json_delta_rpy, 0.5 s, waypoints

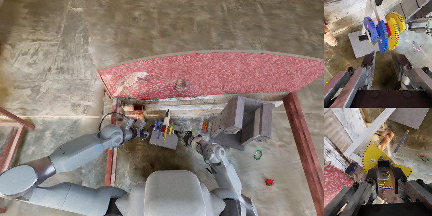R 388 -69 413, 55 58 -61, -81 19 -56, 20. L 369 98 497, 29 -50 -82, -55 -78 29, 29. Camera 53 30 1549, 40 -1 -91, -1 -100 0

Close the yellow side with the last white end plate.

{"right": {"position": {"x": 7.7, "y": 7.4, "z": -4.3}, "rotation": {"roll": 0.7, "pitch": -0.2, "yaw": -0.1}, "grip": 0.00}, "left": {"position": {"x": -0.1, "y": 0.0, "z": -0.1}, "grip": 0.29}}
